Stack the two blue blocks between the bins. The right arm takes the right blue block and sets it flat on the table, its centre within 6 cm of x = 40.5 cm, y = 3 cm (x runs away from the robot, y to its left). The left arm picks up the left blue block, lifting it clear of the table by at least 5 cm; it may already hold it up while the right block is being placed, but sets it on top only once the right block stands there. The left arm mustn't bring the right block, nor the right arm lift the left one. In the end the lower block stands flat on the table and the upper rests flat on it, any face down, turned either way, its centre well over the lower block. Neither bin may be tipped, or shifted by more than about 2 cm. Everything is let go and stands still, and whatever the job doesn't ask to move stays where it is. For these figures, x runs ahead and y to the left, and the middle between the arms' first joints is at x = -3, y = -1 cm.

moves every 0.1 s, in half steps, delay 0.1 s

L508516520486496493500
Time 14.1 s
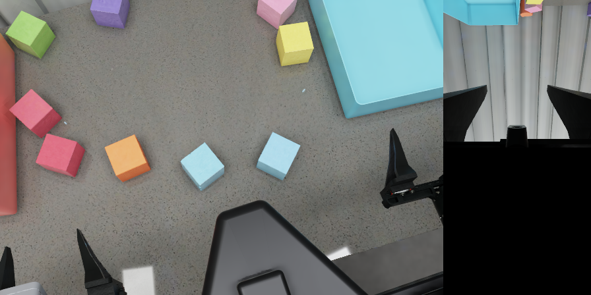C574 R565650300476514596403498476084 L447648260475510596403502475084

L517530537473492486500
L517524548472486484500
L513512553476482483500
L515516554474482483500
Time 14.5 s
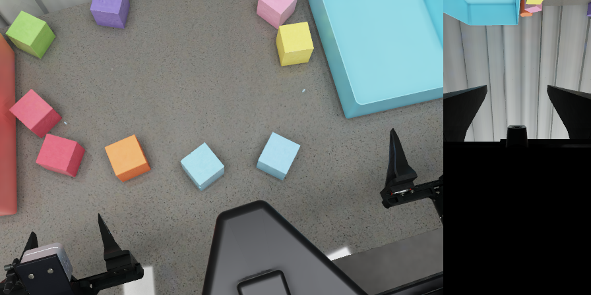C574 R565650300476514596403498476084 L452657266474533591404503471084

L518520553472484482500
L520526551470484481500
L523532550469484481500
L526536547469484481500
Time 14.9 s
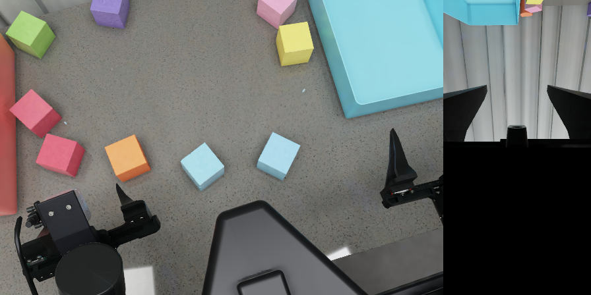C574 R565650300476514596403498476084 L456663275472556578407506463084

L529536546469484481500
L529538544469484481500
L532538543466486482500
L536540542464488481500
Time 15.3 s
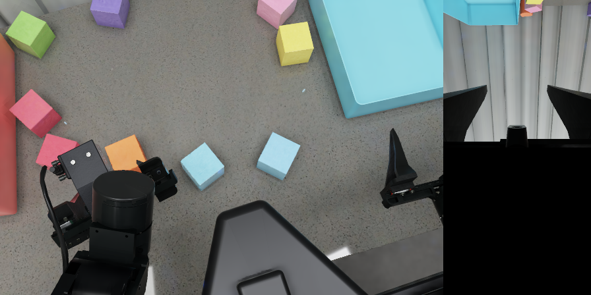C574 R565650300476514596403498476084 L462670284473575561412506453084

L538542538464488481500
L539544534462486481500
L542544531462486481500
L545544528462486481500
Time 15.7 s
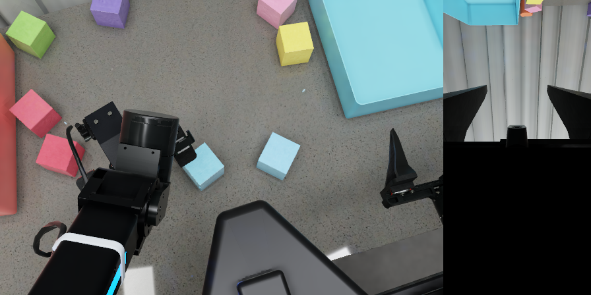C574 R565650300476514596403498476084 L470677292479589540416505446084

L547546524462488481500
L548546521462488483500
L547544516463488483500
L530528504475492492500
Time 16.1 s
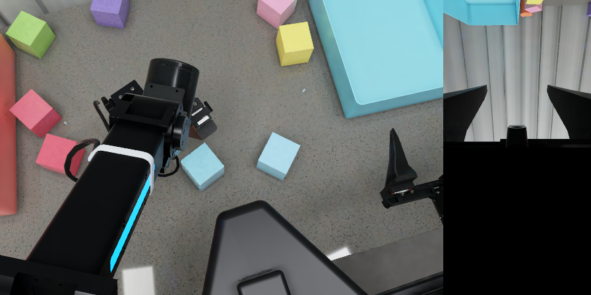C574 R565650300476514596403498476084 L479685299489598517421502439084

L525524500488494498500
L527522507
L530524510
L516516508
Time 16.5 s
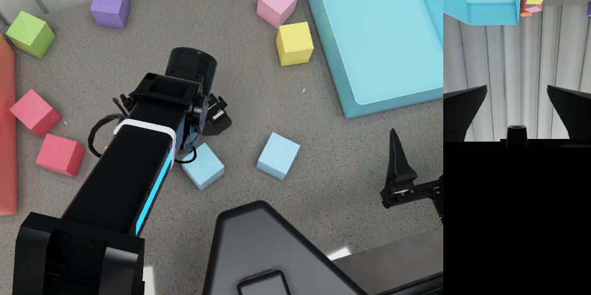C574 R565650300476514596403498476084 L485689300492599509422499437084

L512514508
L512514508
L513516506
L513514506
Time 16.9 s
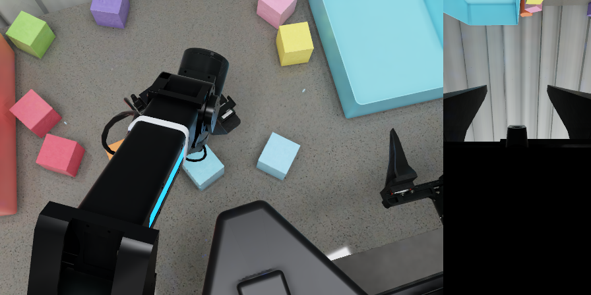C574 R565650300476514596403498476084 L488691301492599509423499437084

L509510505
L507510504
L509512505
L509512505
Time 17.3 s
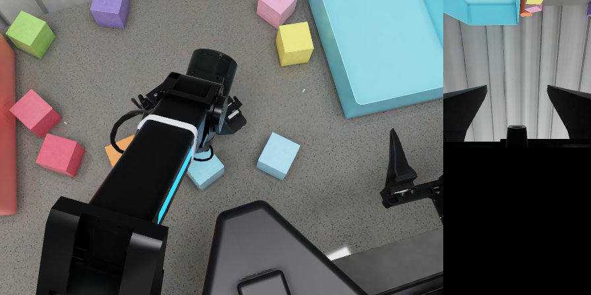C574 R565650300476514596403498476084 L491692301492599509423500437084

L505510504
L499506504
L497504503
L495506502
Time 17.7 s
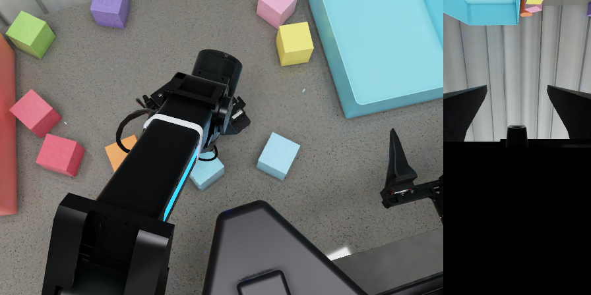C574 R565650300476514596403498476084 L492693301492599509423500437084

L495506502
L496504501
hold
hold
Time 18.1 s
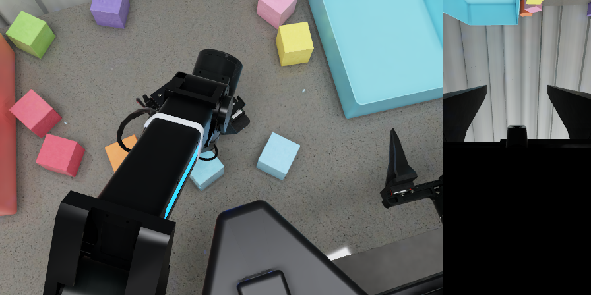C574 R565650300476514596403498476084 L492694302491599509423499436084

hold
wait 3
L503508484496502494500
L509518467489502490500
L512532466487502487500
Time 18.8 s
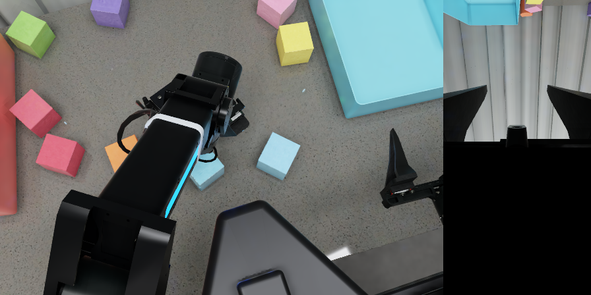C574 R565650300476514596403498476084 L492695300492599507423498436084

L510538478491502489500
L508546490496502492500
L506548496498502495500
L506540500
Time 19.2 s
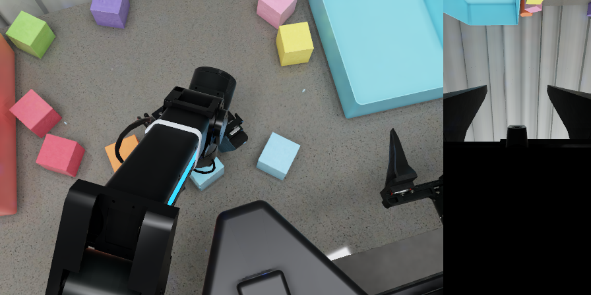C574 R565650300476514596403498476084 L492702296496600501423498436084

L506532500
L506516500501502496460
L504506499501502496460
L504502499501502496460
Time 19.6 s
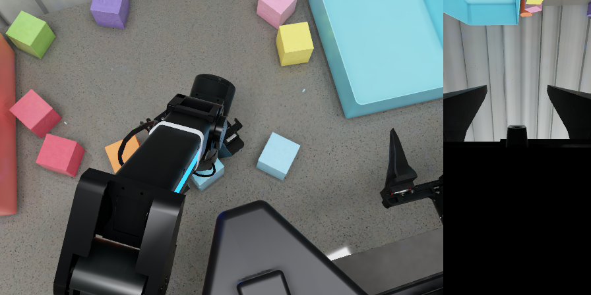C574 R565650300476514596403498476084 L492708296496600502423498436061

L504500499499502497460
L504498499499502497460
L505498498499502497460
L503500497499502497460
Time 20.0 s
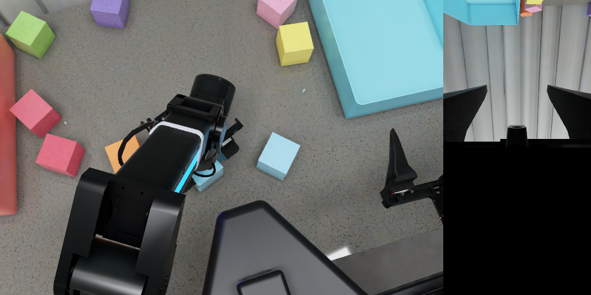C574 R565650300476514596403498476084 L493708296497600502423499437048

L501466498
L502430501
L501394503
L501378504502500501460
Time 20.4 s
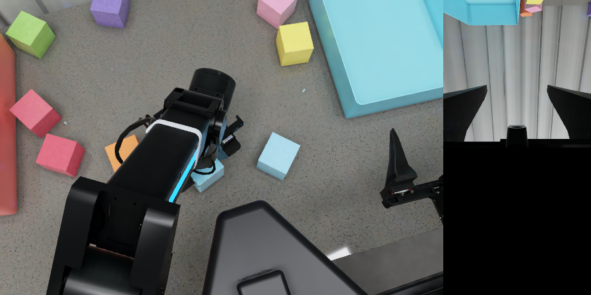C574 R565650300476514596403498476084 L493700296498600501422499437045

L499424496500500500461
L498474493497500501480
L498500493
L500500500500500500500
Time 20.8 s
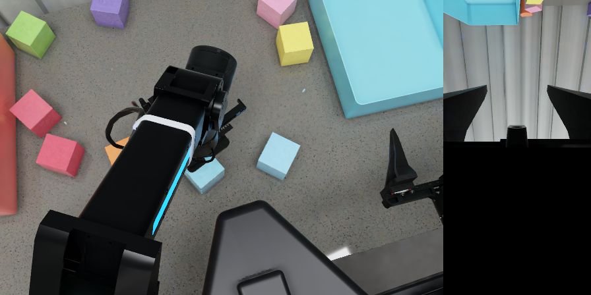C574 R565650300476514596403498476084 L493687296498600502422500437000

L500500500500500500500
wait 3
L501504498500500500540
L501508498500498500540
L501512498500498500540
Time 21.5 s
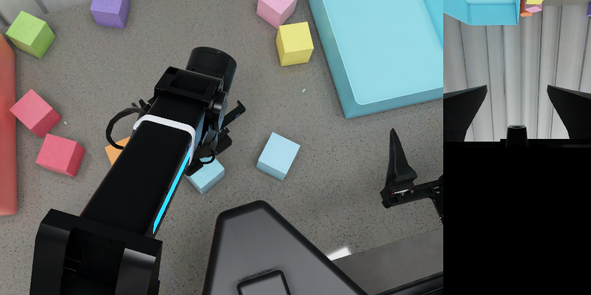C574 R565650300476514596403498476084 L493688296498600501422499437020

L503514499502496501540
L501518496502496501540
L503520499502496501525
L503520499502494501510
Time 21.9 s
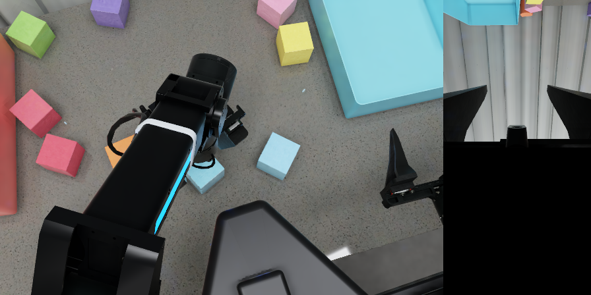C574 R565650300476514596403498476084 L493690295498600501423499436078

L501522498502494501500
L501532498
L499540502
L501546503
